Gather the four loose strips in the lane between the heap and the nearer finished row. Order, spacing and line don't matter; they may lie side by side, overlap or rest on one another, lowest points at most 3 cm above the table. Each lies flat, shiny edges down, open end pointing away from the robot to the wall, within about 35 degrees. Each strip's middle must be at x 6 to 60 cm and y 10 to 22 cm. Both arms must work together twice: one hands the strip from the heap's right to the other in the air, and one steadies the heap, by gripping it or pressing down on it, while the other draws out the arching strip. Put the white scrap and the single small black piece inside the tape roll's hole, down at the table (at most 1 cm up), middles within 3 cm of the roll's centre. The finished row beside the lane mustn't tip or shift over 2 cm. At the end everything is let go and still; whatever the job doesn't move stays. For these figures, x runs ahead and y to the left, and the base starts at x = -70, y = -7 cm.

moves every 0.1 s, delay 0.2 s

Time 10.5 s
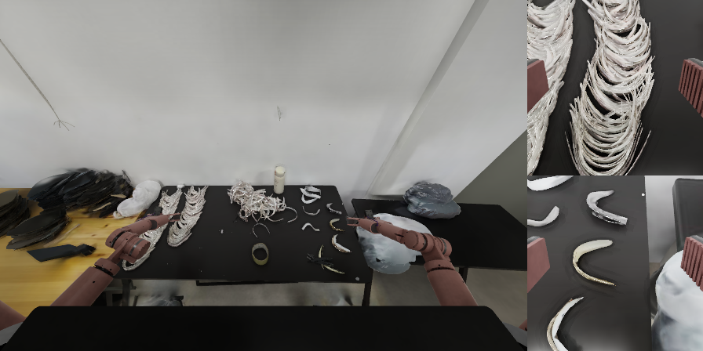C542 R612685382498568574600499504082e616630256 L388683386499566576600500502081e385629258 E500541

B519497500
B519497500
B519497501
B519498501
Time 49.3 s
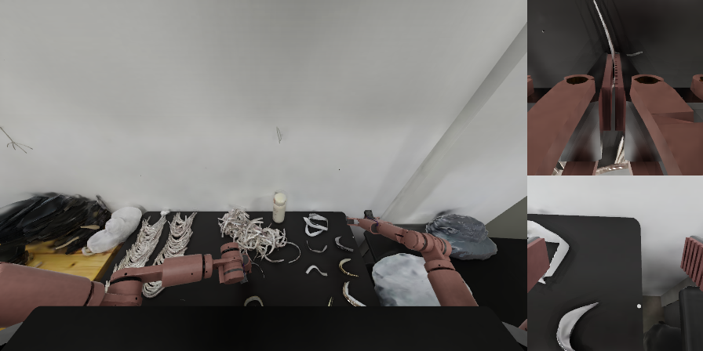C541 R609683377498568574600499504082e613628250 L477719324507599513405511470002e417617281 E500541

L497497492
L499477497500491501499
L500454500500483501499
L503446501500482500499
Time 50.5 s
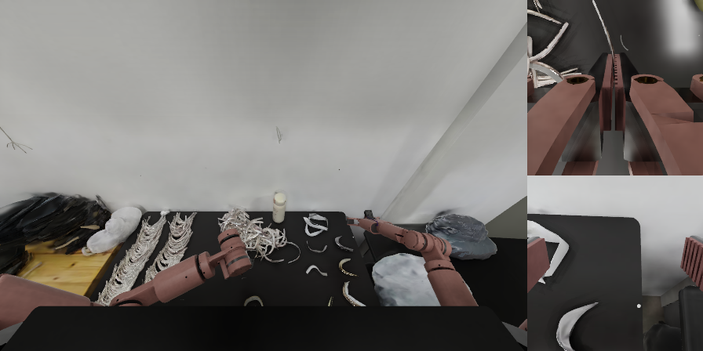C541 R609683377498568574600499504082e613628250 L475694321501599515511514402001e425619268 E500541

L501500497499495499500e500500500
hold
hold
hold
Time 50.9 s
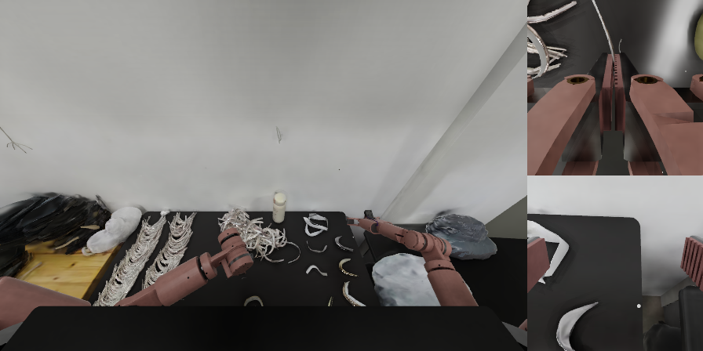C541 R609683377498568574600499504082e613628250 L475695320501599514526513404001e426619266 E500541

hold
L497503502500497500500e498500502
L484511505498490501500e494501506
L469520511495481501500e489501513
L457525516493472501500e485500519
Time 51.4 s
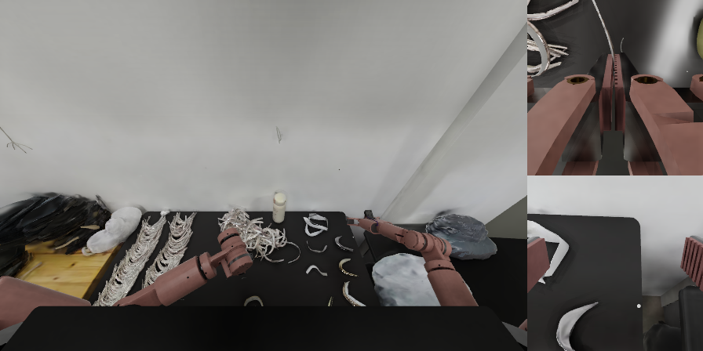C541 R609683377498568574600499504082e613628250 L470698322499599511537511408001e424619269 E500541

L448526520493465501500e481499523
L445524523493460501500e479497526
L445519524493457500500e479494528
L450512525494457499500e479493527
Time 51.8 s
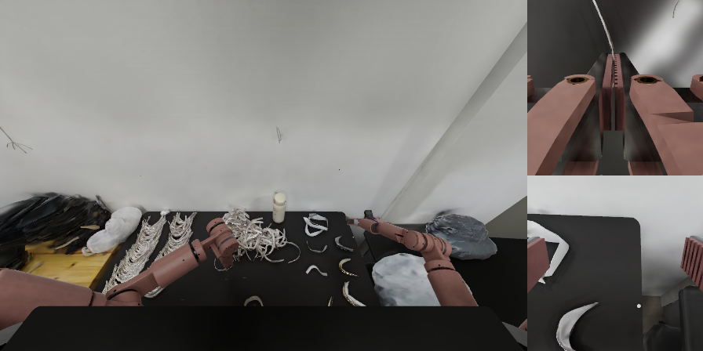C541 R609683377498568574600499504082e613628250 L449709329496600498580503440001e416618278 E500541

L458508524495459498500e480492525
L467503523496465497500e483492521
L477500518497473497500e488493515
L487499512498483498500e493496509
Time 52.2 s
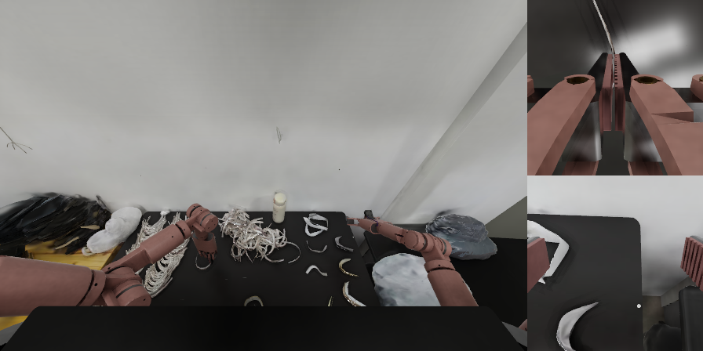C541 R609683377498568574600499504082e613628250 L433712338502599490600497492001e410616286 E500541

L495499505500494499500e497498503
hold
hold
hold
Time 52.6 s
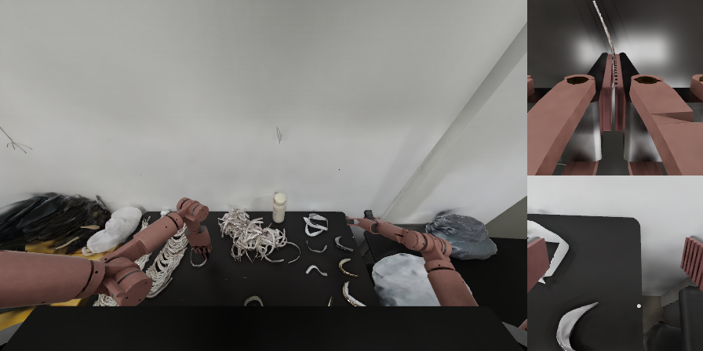C541 R609683377498568574600499504082e613628250 L431712340505599490600495502001e407614289 E500541

hold
L500506500
L500512500
L499514499
L499514499
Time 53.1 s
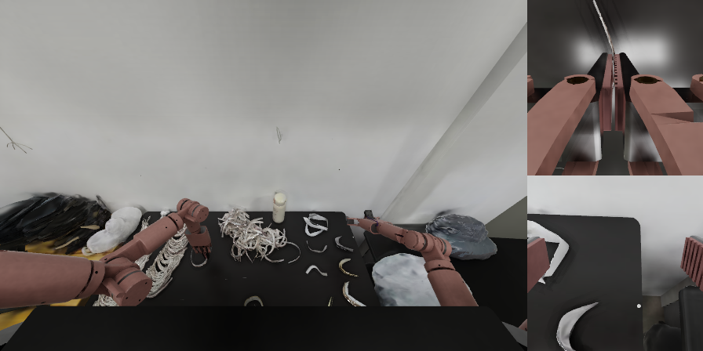C541 R609683377498568574600499504082e613628250 L431714340505599490600495502001e407614289 E500541

L500514500
L500508500
L500501500499500501522
L500500500500500500522
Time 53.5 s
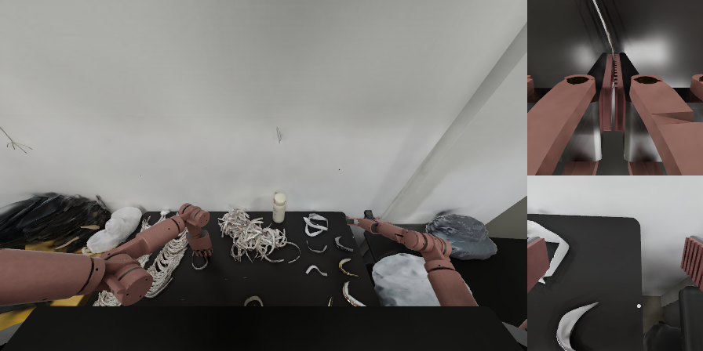C541 R609683377498568574600499504082e613628250 L430719339505599490600495502001e408613291 E500541

L500499502500500500517
hold
hold
hold
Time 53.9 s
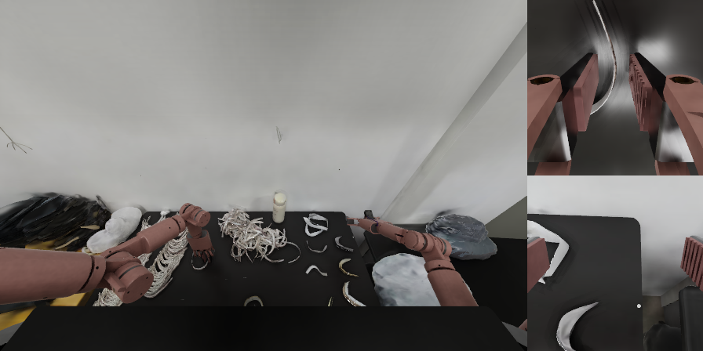C541 R609683377498568574600499504082e613628250 L430719340504599489600496502021e408613291 E500541

hold
L499485501
L498469503
L509461502504507498507
L519459498507515496507
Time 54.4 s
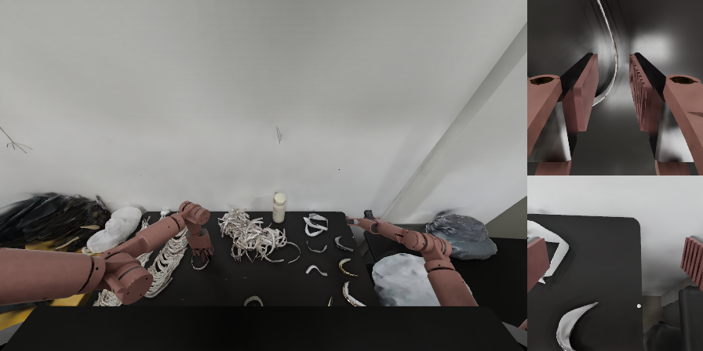C541 R609683377498568574600499504082e613628251 L430710341504599490600496500022e408614288 E500541

L513478496504510497505
L504496499
L500501499
hold
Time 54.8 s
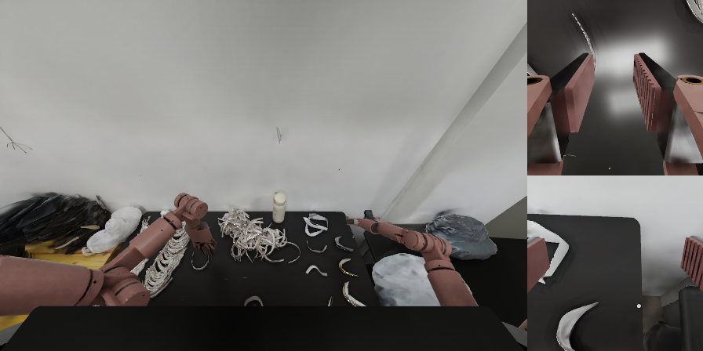C541 R609683377498568574600499504082e613628250 L435702340507600495599493488027e408617284 E500541

hold
hold
hold
R492482496496494495460
R484465492492488491460
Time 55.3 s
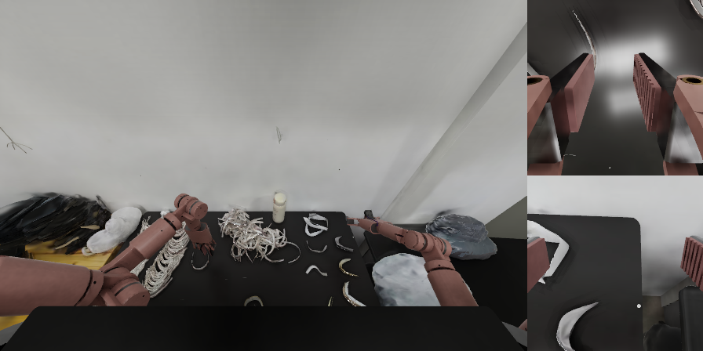C541 R608682376497569572600498506078e614627252 L435702340507600494599493488027e408617284 E500541

R490473498497493494460
R498491501500499498473
R500501499500500500488
hold
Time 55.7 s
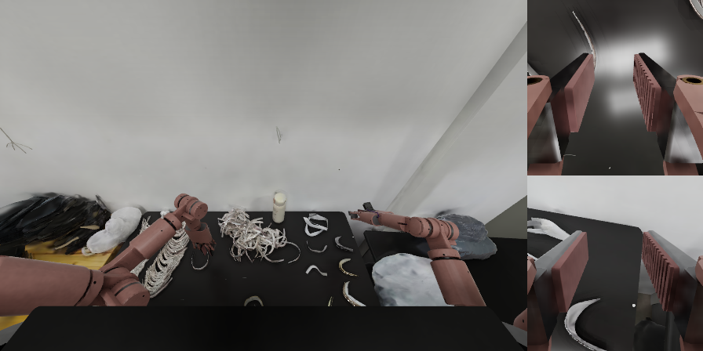C541 R605673376497572569599491514030e615627255 L435702340507600494599493489027e408617284 E500541

hold
hold
hold
R499504499e498500500
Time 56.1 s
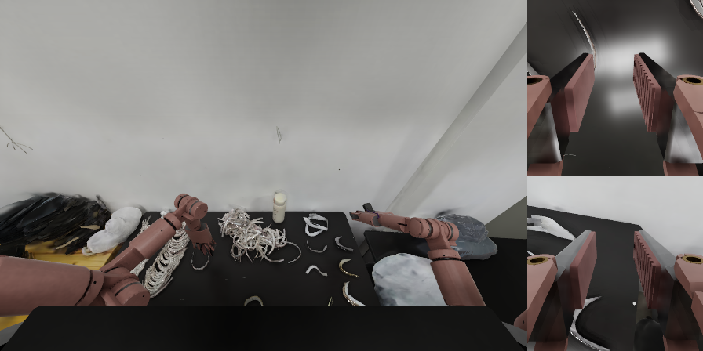C541 R605673376496572569599491514026e614627255 L435702340507600494599493488027e408617284 E500541

R496513495498501499500e493501498
R490526490496503499500e485502496
R482536485495503499500e478502493
R474543480494502498500e473502491
R464545476494501497500e469501489
